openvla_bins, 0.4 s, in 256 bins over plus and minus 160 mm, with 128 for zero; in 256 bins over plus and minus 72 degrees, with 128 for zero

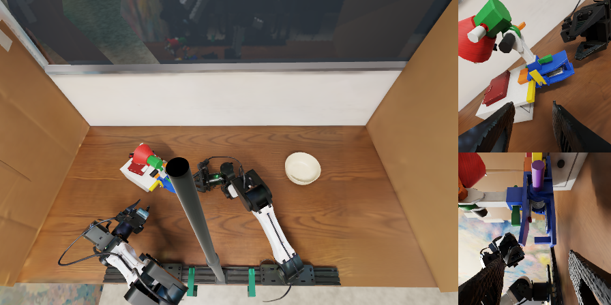R -179 142 1022, -98 18 -13, -2 53 85, 65. L -338 208 888, 33 -62 71, 74 64 20, 35. Camera 1017, -1 -55 -83

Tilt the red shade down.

128 128 128 128 128 128 171 128 128 128 128 128 128 94
